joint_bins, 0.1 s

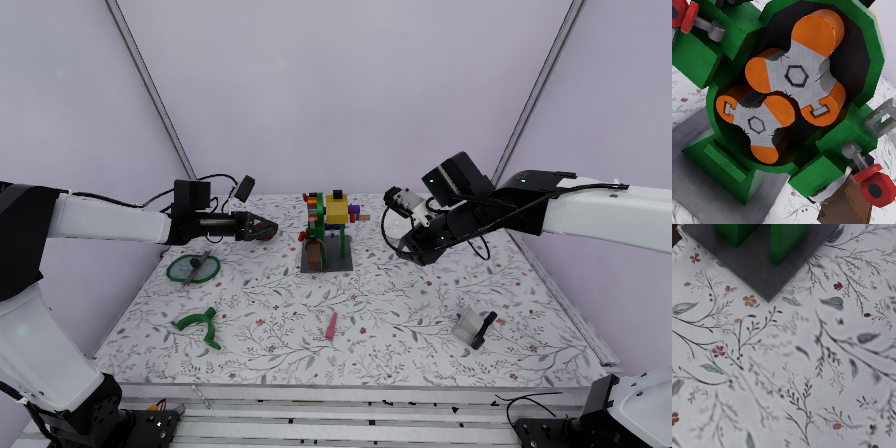R joints 42 86 71 -39 0 -4, 297 -137 197, 41 39 -83, 71 -70 2, 48. L joints -11 102 55 14 55 -6, 398 185 168, 32 -89 -32, -72 -44 53, 51. Camera -74 2 598, 74 3 -67, 2 -100 -2

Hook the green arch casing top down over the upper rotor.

128 128 128 128 128 128 132 128 122 129 108 118 131 138
